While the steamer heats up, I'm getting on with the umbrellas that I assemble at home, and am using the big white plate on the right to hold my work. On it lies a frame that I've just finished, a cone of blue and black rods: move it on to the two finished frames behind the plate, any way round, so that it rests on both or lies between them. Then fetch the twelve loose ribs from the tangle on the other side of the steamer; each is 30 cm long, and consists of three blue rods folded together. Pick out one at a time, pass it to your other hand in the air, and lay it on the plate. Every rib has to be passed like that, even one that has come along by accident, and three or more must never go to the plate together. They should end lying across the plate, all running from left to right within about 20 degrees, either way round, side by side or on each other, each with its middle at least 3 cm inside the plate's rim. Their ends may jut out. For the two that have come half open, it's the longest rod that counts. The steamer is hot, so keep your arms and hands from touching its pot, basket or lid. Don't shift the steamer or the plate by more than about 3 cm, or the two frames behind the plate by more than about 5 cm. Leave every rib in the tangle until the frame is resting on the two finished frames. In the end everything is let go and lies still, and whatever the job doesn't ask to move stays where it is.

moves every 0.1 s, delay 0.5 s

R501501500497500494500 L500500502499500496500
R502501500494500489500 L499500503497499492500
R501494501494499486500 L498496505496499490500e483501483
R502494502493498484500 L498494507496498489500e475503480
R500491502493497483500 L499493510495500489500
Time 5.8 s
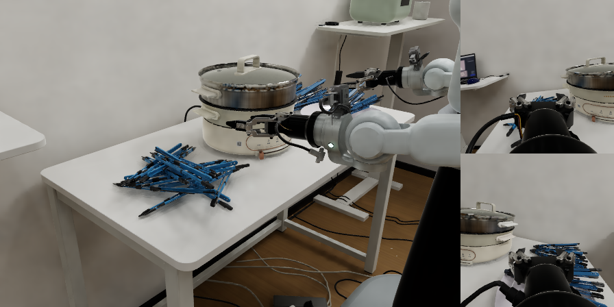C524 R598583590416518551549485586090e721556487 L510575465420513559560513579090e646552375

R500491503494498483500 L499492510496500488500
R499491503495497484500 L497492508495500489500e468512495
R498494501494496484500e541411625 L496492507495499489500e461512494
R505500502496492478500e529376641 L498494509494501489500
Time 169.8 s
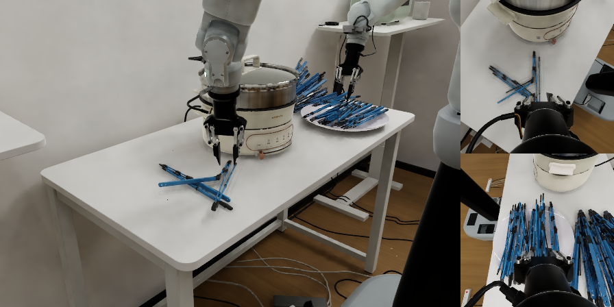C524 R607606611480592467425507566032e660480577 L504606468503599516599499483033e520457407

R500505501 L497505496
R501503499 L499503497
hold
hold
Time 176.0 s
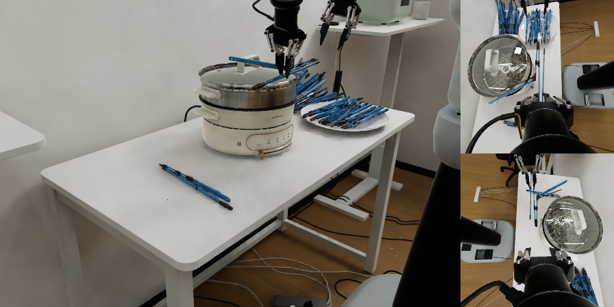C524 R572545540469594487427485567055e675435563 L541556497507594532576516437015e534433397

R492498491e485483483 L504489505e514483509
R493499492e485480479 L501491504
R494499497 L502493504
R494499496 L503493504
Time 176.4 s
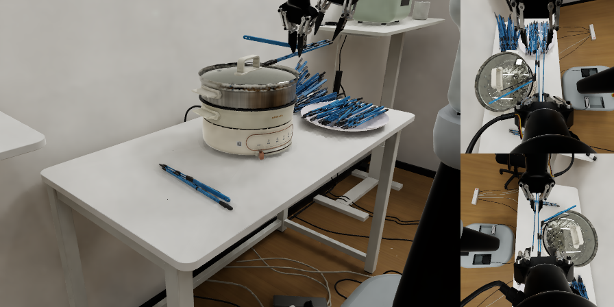C524 R567540530467594488427483566055e668428558 L547547505507594533574517435015e537429402

R494499495e489486482 L503493503e511488506
R494499494e487483479 L502493504e513487507
R497499500 L500496502
R498499501 L500498501
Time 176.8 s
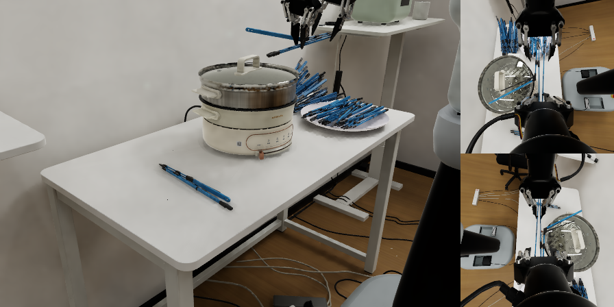C524 R564539526468594488426483566055e662422552 L548543507507594533574517435015e541424405

R498499501e498496494
Re498496495
hold
hold
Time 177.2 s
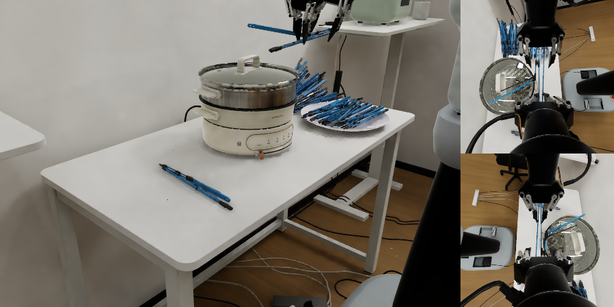C524 R562539524468594488426483565055e659418547 L549540508507594533574517435015e543421406

hold
hold
R500500500500500500460
R500500500500500500460
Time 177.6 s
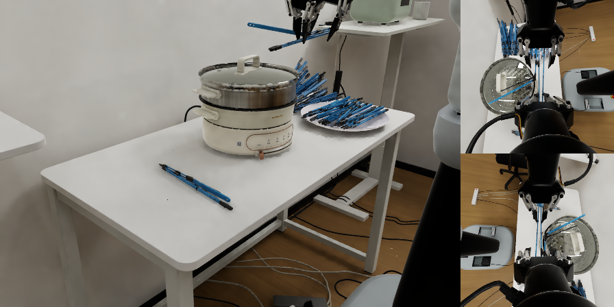C524 R562539524467594489426482565055e658417546 L549540508507594533574517435015e543421406

R500500500500500500460
R500500500500500500471
R500500500500500500471
R500500500500500500471
hold
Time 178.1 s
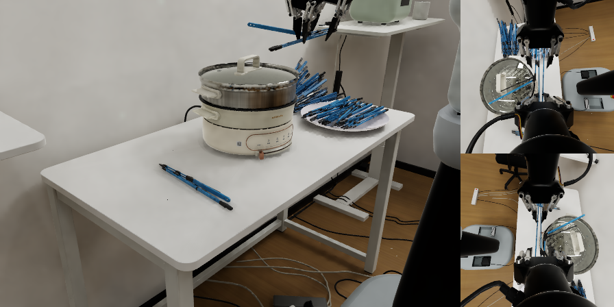C524 R562539524468594489426482565031e658417546 L549540508507594533574517435015e544421406

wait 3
R500504500 L500504500500500500525
R500508500 L500508500500500500525
R507518506 L493508492500497500521
R513525512e497504504 L486505483499493499506
R521526517499501498490e503505507 L480505479499489499500
R523522521 L479506479500488498500e503499484
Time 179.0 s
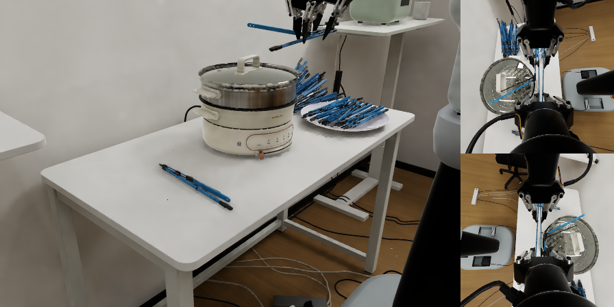C524 R562539524467594489426482565031e658417546 L549540508507594533574517435016e544421406

R524516523 L481511480500488498500e502499488
R526512524498501499490 L479514481499488499500
R527508525 L482518483499488498500
R525506526 L483520485499488498500
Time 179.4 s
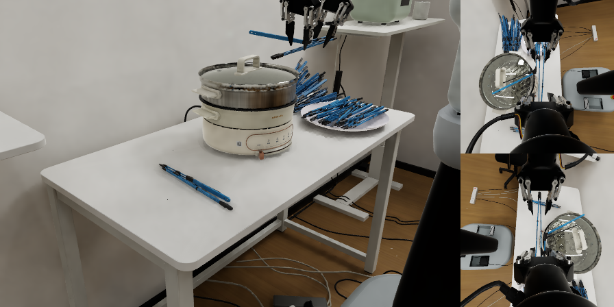C524 R565546528468594489426482565031e658419548 L544543504504595532579517441038e543421404

R525506526e529510513 L484522484499489498500e495505501
R525506525499501499490e529512513 L484523485499489498500e496504503
R525507525 L483524485499489498500
R523507526 L485524486499489498500
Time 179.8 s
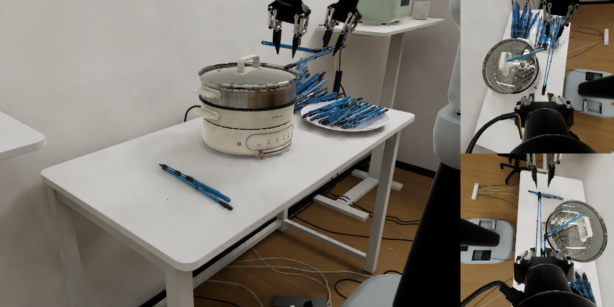C524 R575552538469594488426484565031e664421551 L537548497500595532588515454038e543422400

R523508528499502499490 L484523487499488498500
R522508527 L484524488499488498500e492509506
R521509529e521513509 L484524488499488498500e492509508
R522510528499501500490e522515510 L484525487498488498500
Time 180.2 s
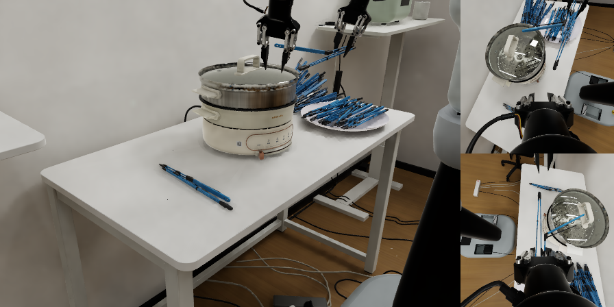C524 R585554548470595487426485565031e674424555 L530557491497595531594513468038e541424401

R520511527 L484525488498488498500
R520512528499501499490 L484525489499488499500
R520513528 L484525489499487498500
R520515528499501499490 L485525489499487497500
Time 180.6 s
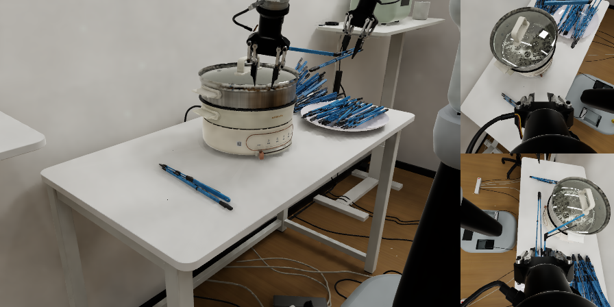C524 R592557557471595487426486566031e680426557 L524564488495595530598511482038e537428402

R520518527e513519511 L484525489499487498500
R519520527499502499490e512522512 L484526489500487498500
R516522524 L484526489500487498500
R515524524 L483526489499487498500
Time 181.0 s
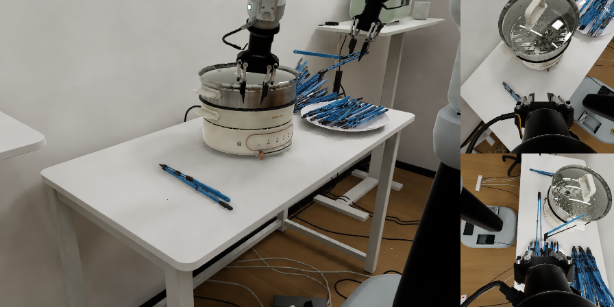C524 R600561568472595486426488566031e686431560 L518573483492596526600509498038e534432405

R514527523499501499490 L484525490499487498500
R513529522498501498490 L484525490499487498500
R510531519e495525514 L484525490499487498500
R509533518e495526513 L483525490499487499500
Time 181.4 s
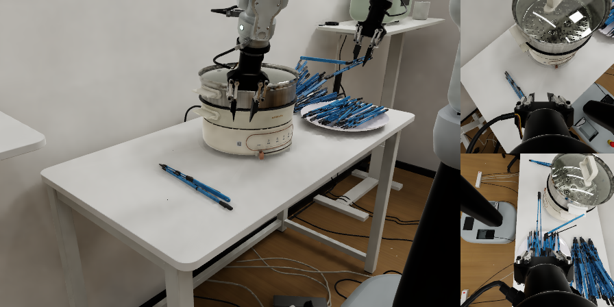C524 R608569580473595486426489567031e689438564 L511584479489597523598507518038e529439407

R507534515 L482525490499487499500
R507535516499501498490 L483525489499487498500e490524496
R508534516 L482525489500487498500e490525495
R507532514 L484524489500488498500
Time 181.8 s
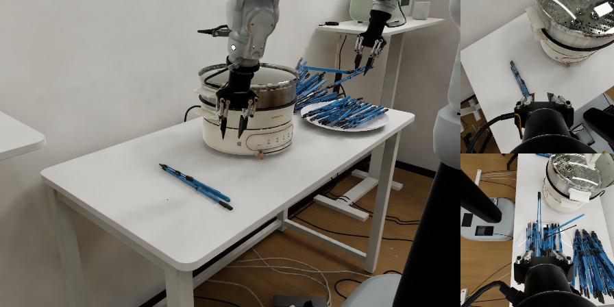C524 R612579589474595485426491567031e687445568 L505594476488597519594505534038e525446410

R506522509 L489516492499492499500
R506518506e499516505 L490512493499493499500
R505516507e500515504 L491512494500493499500
R506517506 L491513493499493499500
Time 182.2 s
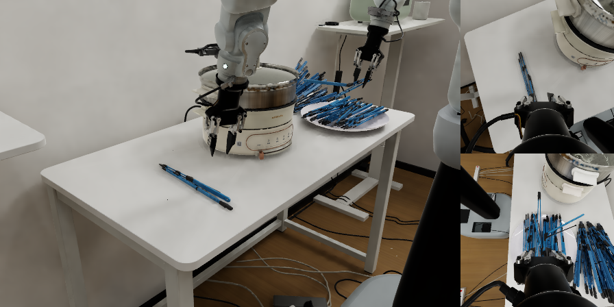C524 R615591596475595484427492568031e683453572 L498603473486598516587504550038e522454411

R506514506 L493511494499494500500
R504511504 L494509496500496500500
R503509504 L497507497500497499500e498509496
R503508503 L496506497500497499500
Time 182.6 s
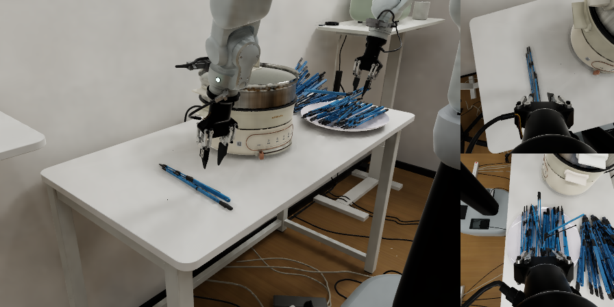C524 R617599599475595484427492567031e680459574 L494608471486598514581503559038e520459412

R502507503 L496506496500496499500
R502507503 L496507493500496499500
R502507503 L496507494500496500500
R501505501 L497505495
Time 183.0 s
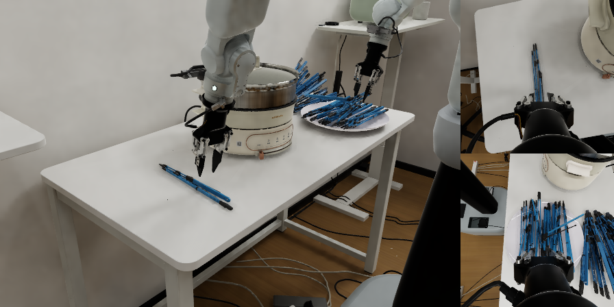C524 R619603601475595484427493568031e679462575 L492612470485598512578504563038e519462412

R500502500 L499502496
L499501496
L499501496
L499501496
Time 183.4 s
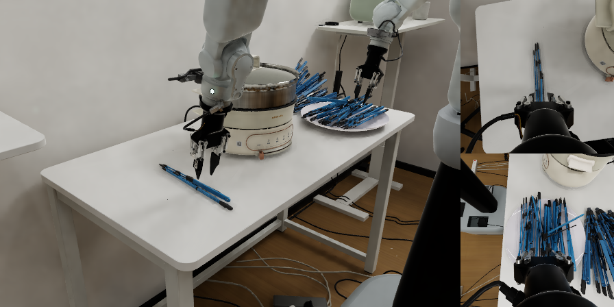C524 R620606603475596484427493568031e679464576 L490614469485598512575503566038e518464413

L499501496
L499501497
hold
hold
hold
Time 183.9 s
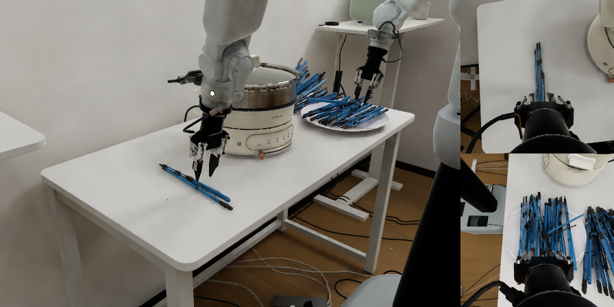C524 R620606603475596484427493568031e678465576 L490614469485598512574503567038e518465412

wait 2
R500498500500500500515 L500503501
R500495499500500500515 L500506501
R500493498499500500513 L499507501
R501493497499500500505 L499507502499501499500
R501493498 L499507503
R501493497 L500507505
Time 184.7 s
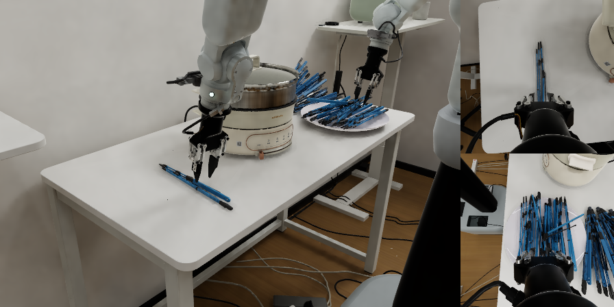C524 R620606603475596484427493568031e679464576 L490615468485598512574503567038e518466412

R501493498 L502507505
R501493497 L501507505
R501493498 L501508505
R502493497 L501508505
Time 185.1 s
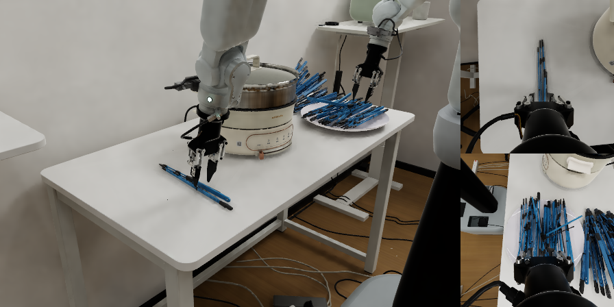C524 R619603602475595483427493567044e679463575 L489618467486598511573503568038e518468413

R502494498 L501506505
R502497498 L501503505
R502500498 L502501505
R503501498 L503501504
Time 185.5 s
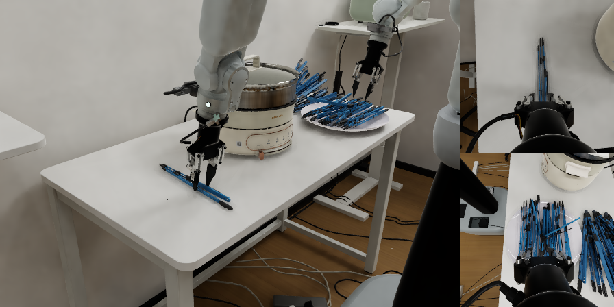C524 R618601602475595483427493567044e681461575 L489621467486598511573503568038e517470414

R502501499 L503501504
L503501504
L503501504
L500500500500500500500
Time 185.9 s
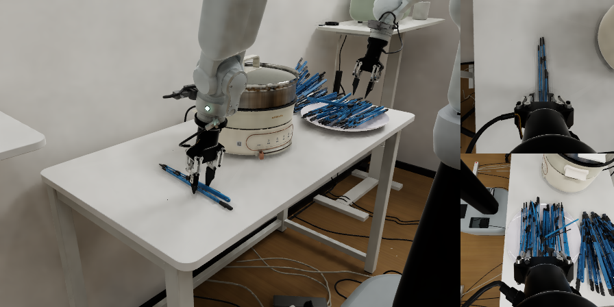C524 R618599602475595483427492567044e682460575 L488622468486598511573503568038e517471415

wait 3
R500500500500500500506 L500500501500500500461
R500500500500500500506 L500500501500500500461
R500500500500500500505 L500500500500500500472
L501500501500500500479
L501500501500500500479
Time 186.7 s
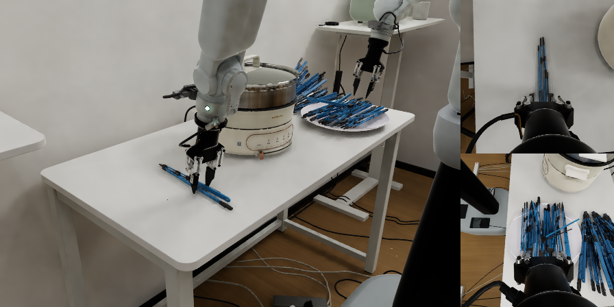C524 R619599601475595483427493568044e682460575 L488622468486598511573503568038e517471415

L501500501500500500479
hold
R495493493 L502485500500501500490
R490485486500500501500 L502470499
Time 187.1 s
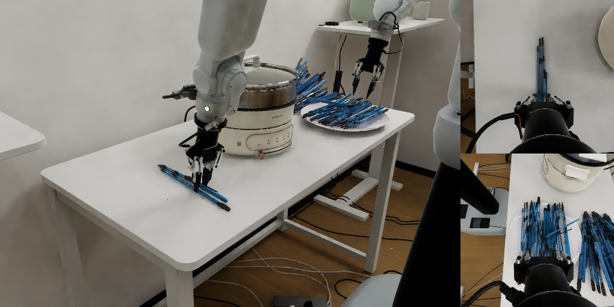C524 R619599601475595483427493568050e682460574 L488622468486598511573503568021e517470415

R489485486 L499472500500501500490
R485480482500499502500 L504466492500506501490
R481474476500499502500 L511455486500510501490e510470461
R475468470499499503500 L516449483501514501490e514466452
R476467470499499503500e516488493 L520451483501517502490
R476467469500499503500e516490493 L524454482500517502490
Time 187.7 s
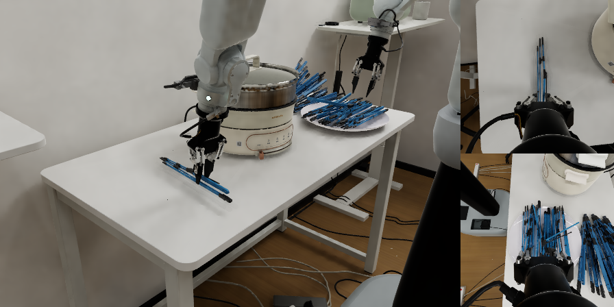C524 R616595598475595483427493568050e683457573 L489614468486598511574503567021e519464410

R474466469500499504500 L525455485500517501490
R475466469499498504500 L526457492501518501490
R475466470500498504500 L527459497501518502490e527462487
R475467470500499503500 L530461505501518502490e527459500
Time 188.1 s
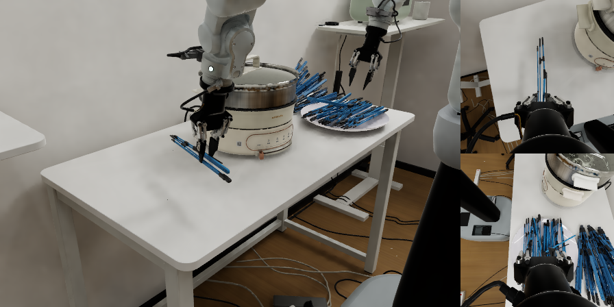C524 R610586587474595482427492568050e687452571 L494596462486598513586506550021e524452398

R475467469500499503500 L530462509499519503490
R476467470500498503500e504493495 L532464517500519503490
R476466470500498503500e504494496 L534466521500519502490
R475466469500498503500 L535467526500519502490e525466523
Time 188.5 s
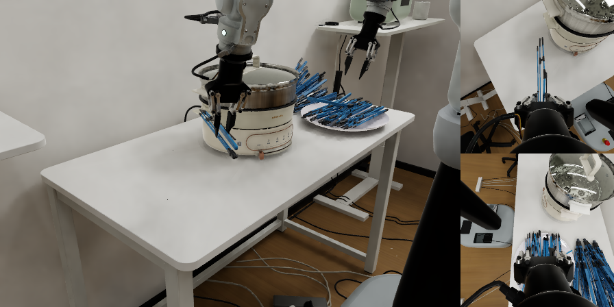C524 R601573576470593481427490568050e690447569 L504579458488598517596507527021e532440387

R476467469500498503500 L533468529499519503490e528464530
R477468469501498503500 L531470530499520504490
R477468470501499503500 L529471533500520503490
R479470472e494492497 L524475532500517503490e520481523
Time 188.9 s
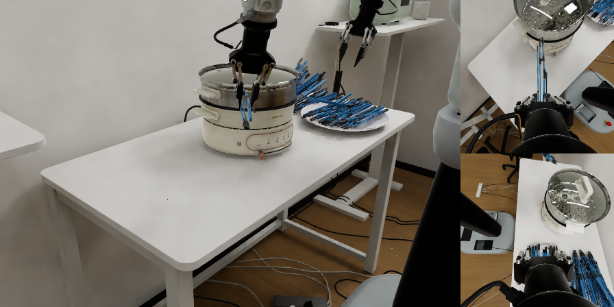C524 R592561564467592481427488567050e691443566 L517565464490598520600510501021e542427388

R481473475500498502500e493493497 L518479530500516503490e519482525
R484479479500498502500 L514484524500513502490
R485480480500498502500 L511484526500512502490
R483477478 L512484530500514502490
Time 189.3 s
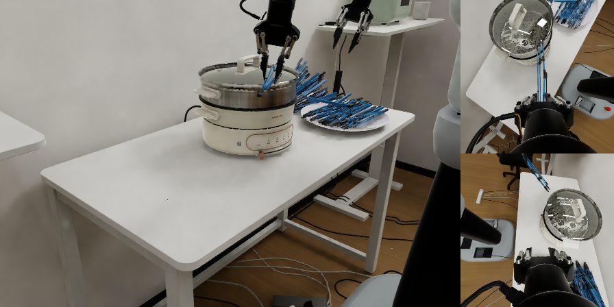C524 R584549552464591480427486567050e690439565 L531554476493597521596513474021e550417397

R485479480 L510486528501513502490
R483477477501499502500 L513482531500513502490e510493519
R479474472e484478487 L517476537500516503490e511493521
R479481473501498502500e480477485 L513474532501512503490
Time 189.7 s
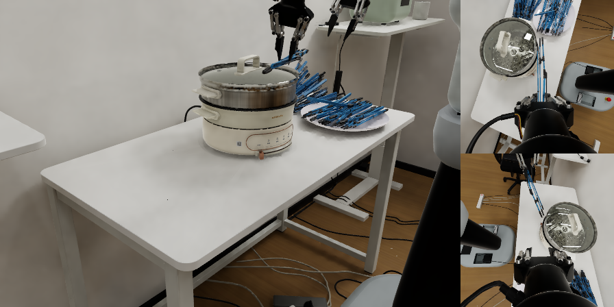C524 R578540543462590479427485566050e687436563 L538547486495597522589514456021e555412404

R484491482502498501500 L508480518501504501490
R488497487 L504484509
R489498489 L504486507500501501490
R491499491e487486489 L503489506
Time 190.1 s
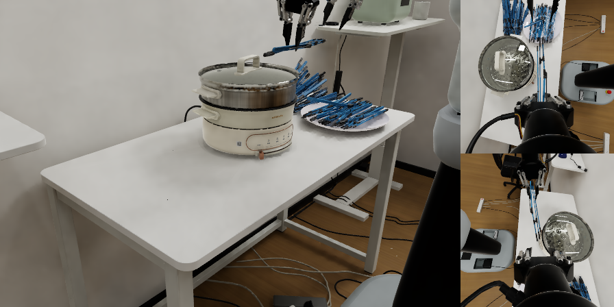C524 R571531534460589478427485567050e683432561 L544539498497597523578516439021e558410410

R493499493e488484487 L502491505
R495499496 L502492504
R495499496 L502492505
R494499495 L502493505500501501490
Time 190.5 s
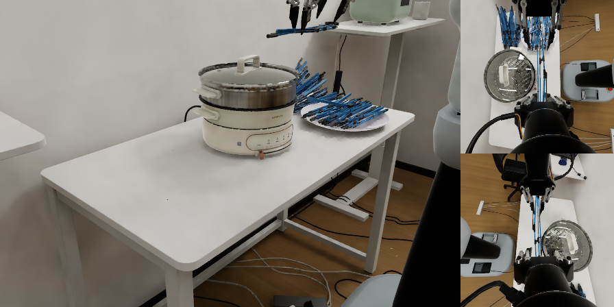C524 R566528528460589478427483566050e677426557 L546533503498597524575517436021e561408412

R493498494e491489489 L502493504
R496499496e493490490 L501495502
L500497502
hold
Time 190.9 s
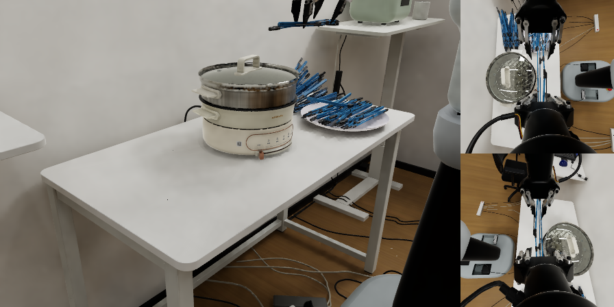C524 R564528525460589478427483566050e673422554 L547530505498597524575517436021e563407412

hold
hold
hold
hold
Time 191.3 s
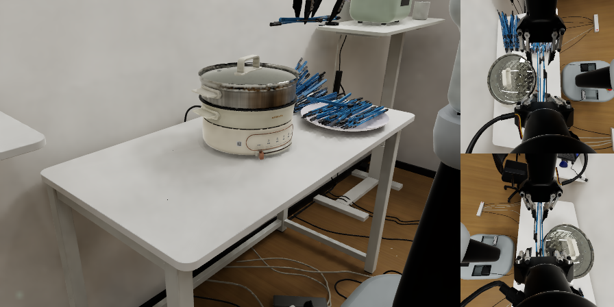C524 R562528523460589478426483566050e671420552 L548528506497597524574518436021e564407412

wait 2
R500500500500500501460
R500500500500500501460
R501500500500500500460
R500500501500500500477
R499500501500500500477
R499500501500500500477
hold
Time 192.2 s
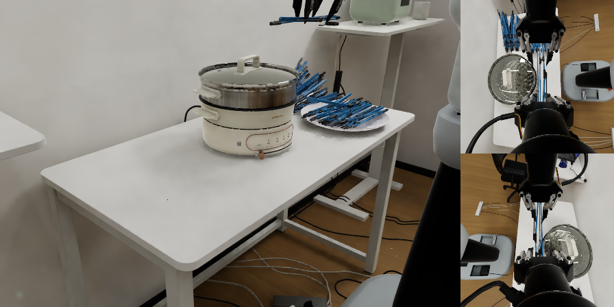C524 R562528523460589478426482565025e671420552 L548528506497597524574518436021e564406412

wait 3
R499504501 L500504499500501500523
R500507501 L500508499500501500523
R506517506 L499508497499500499520
R513525509 L495504495500499500506
R519529513498500498490 L493500494
R520528515497500498490 L493499494
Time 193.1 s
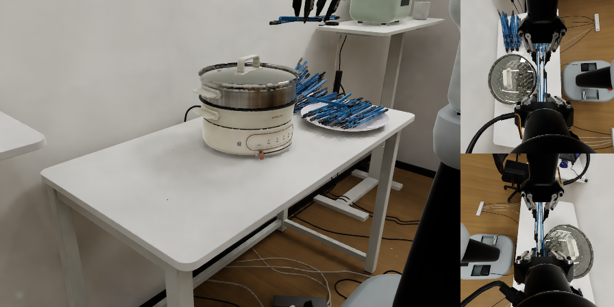C524 R562528523460589478426483565025e671421552 L548528506497597524574518436022e564407412

R521525517497500498490 L493498495
R523524518 L493499494
R522522519 L493499494
R523522518 L493499494
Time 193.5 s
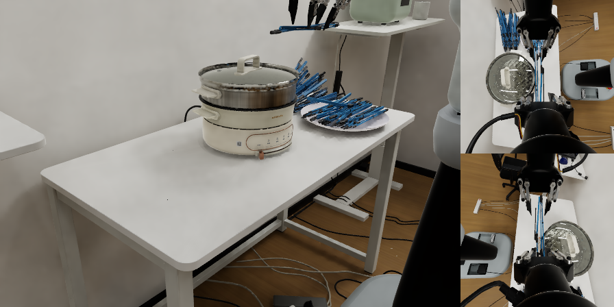C524 R565536529459589479426482565025e672424555 L547531504497597523574518435043e563407412

R523521518497501499490 L494498495
R522521518497500498490e518519512 L494498495
R521521521e517520512 L493498494
R520520520 L493499494
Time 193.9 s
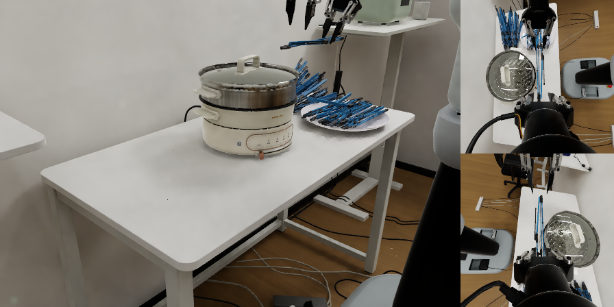C524 R571544536460589478426483565025e675428558 L545531502497597523574518435043e563407410

R521521520497501499490 L493499494
R521520520497501499490 L493499494
R521521521 L493498495
R521521520 L494498495
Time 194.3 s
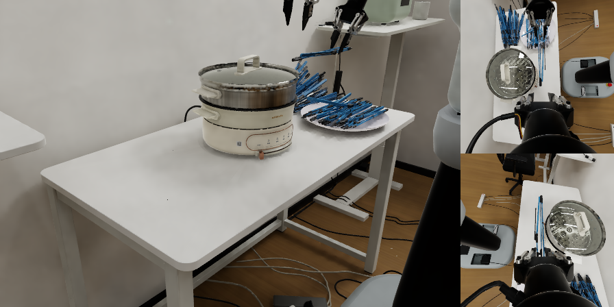C524 R580553546462590477425485565025e681434563 L543530499497597523574518435043e563407408

R522521520498501499490e514519507 L493499494
R521521520497501498490e514520507 L493499494
R520520520497501499490 L493499494
R520520521 L494499495
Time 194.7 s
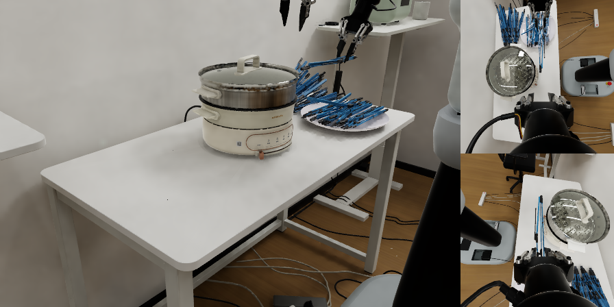C524 R588561555462589475425487565025e686440565 L541530496497597523574518435043e562407405

R521521521498500499490 L494499494
R521521520 L494499494e493505489
R521522521498500499490 L493499494e493506489
R521521520 L493499495
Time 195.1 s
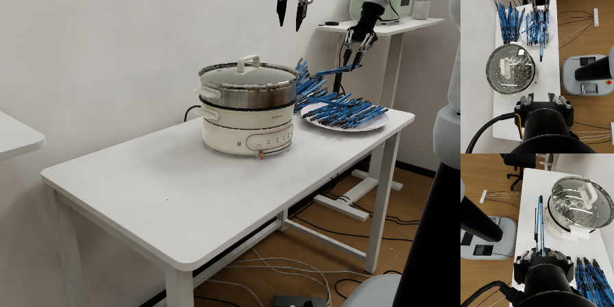C524 R595568563464589474425489566025e690445568 L539530494497597523574518435043e562408403

R522522521498501498490e507518505 L493499494
R522522520e506519505 L494499494
R519521520 L494499494
R520520520498500499490 L494499495
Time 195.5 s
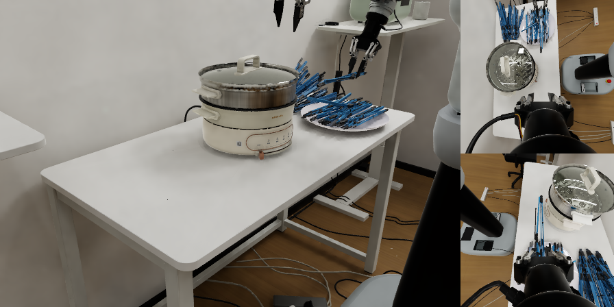C524 R603577573464589472425490565025e693451570 L537530491497597523574518435043e562408400

R520520520 L493499495
R520521521498501499490 L493499494
R520523520 L493499494
R518522518 L494499495
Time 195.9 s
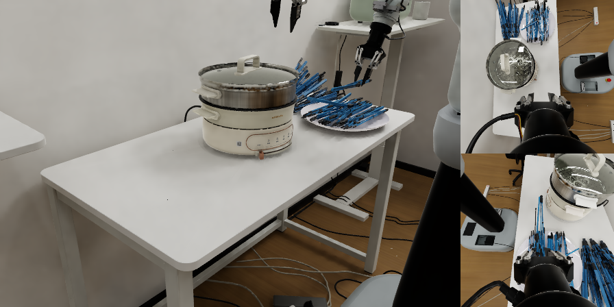C524 R611585583465589471425492566025e693457572 L535530489497597523574518435043e561409398

R511515510e499514503 L496500497
R507514506e499514503 L494500495
R506514505 L493499493
R508515505 L493499493
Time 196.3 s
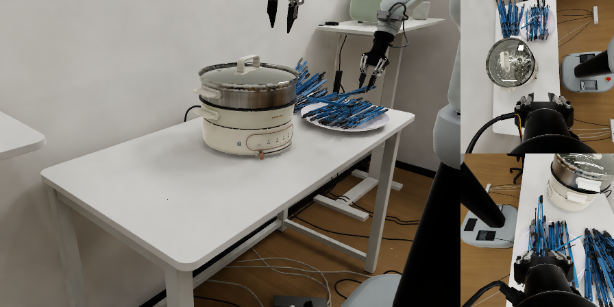C524 R619593592466589470425494566025e692462573 L533530486496597523574518435043e561409396

R506512504 L494499495e494506489
R502509502 L494500496e494506490
R501507501 L495500497
R501506500 L496499497
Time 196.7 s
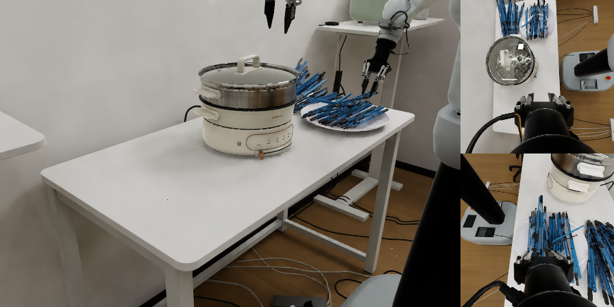C524 R623600596466589470425494566025e691467575 L531530484497597523574518435043e561410394

R501506501 L496499497
R500506501 L496499498
R500505501499499500490 L496500498
R499503499 L497499499
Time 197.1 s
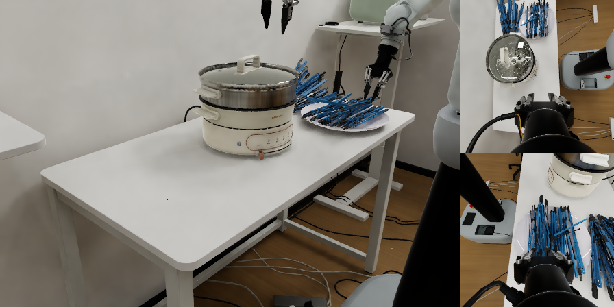C524 R625604598467589470425495566025e689470576 L530530481497597523574518435043e560411391

R498501498 L497499500
R497499497e503503500 L498499501
R498499497e504503500 L498500501
R498499497 L498500501
